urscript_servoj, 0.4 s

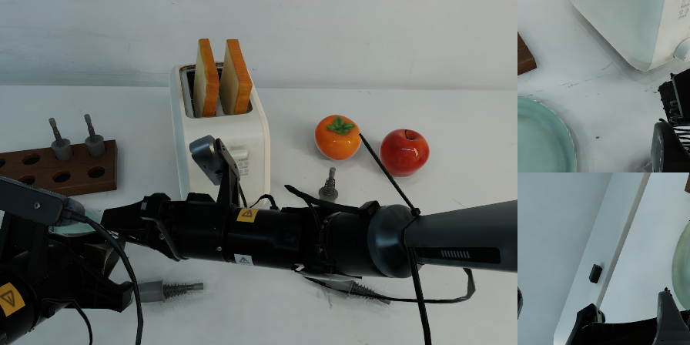R joints 42 121 -71 -47 -46 94, 329 167 143, 24 96 -17, 37 -25 -89, 29. L joints -20 68 -21 1 -15 -3, 306 180 133, 81 -31 -50, -36 -93 0, 17. Camera 19 29 507, 73 -2 -68, -1 -100 2
servoj([0.7344, 2.1087, -1.2455, -0.8277, -0.8044, 1.6389]) # right
rq_move(180) # right
servoj([-0.3428, 1.1954, -0.3641, 0.0201, -0.2654, -0.0515]) # left
rq_move(211) # left

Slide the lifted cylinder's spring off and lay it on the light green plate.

servoj([0.7157, 2.0759, -1.2049, -0.8349, -0.8094, 1.6220]) # right
rq_move(179) # right
servoj([-0.2512, 1.2327, -0.3724, 0.0017, -0.2502, -0.0349]) # left
rq_move(249) # left
